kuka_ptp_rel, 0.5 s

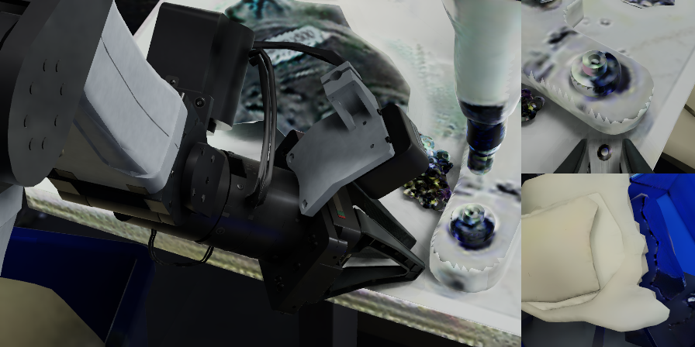R joints -12 77 99 -85 -6 -11, 274 -269 319, 47 0 -88, 1 -100 0, 98. L joints 25 118 53 11 47 44, 425 292 16, 67 -50 -55, -58 -81 2, 20. Camera -97 -106 751, 50 49 -71, 68 -73 -3

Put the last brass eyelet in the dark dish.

L: PTP_REL {A1 -0.06, A2 0.46, A3 -0.09, A4 0.57, A5 0.01, A6 -0.04}
L: GRIP(20.9)
